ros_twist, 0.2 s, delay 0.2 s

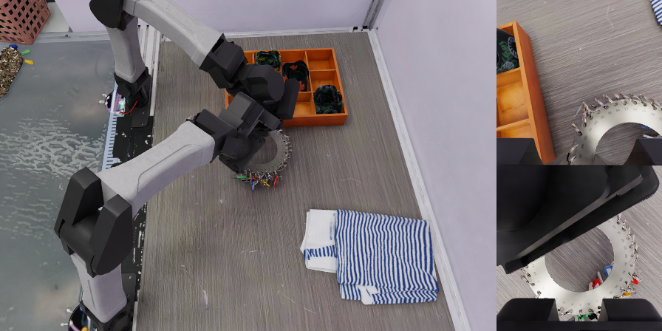R 295 12 84, 31 30 -90, 70 -71 0, 11. L 368 125 79, 54 -9 -84, -31 -95 -10, 28. Camera 291 -361 832, 3 45 -89, 100 -7 0

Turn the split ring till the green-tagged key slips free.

right_twist: {linear: {x: 0.000, y: 0.000, z: 0.000}, angular: {x: -0.01, y: 0.02, z: 0.01}}
right_gripper: {position: 0.000}
left_twist: {linear: {x: 0.000, y: 0.000, z: 0.000}, angular: {x: 0.00, y: 0.00, z: 0.00}}
left_gripper: {position: 0.000}
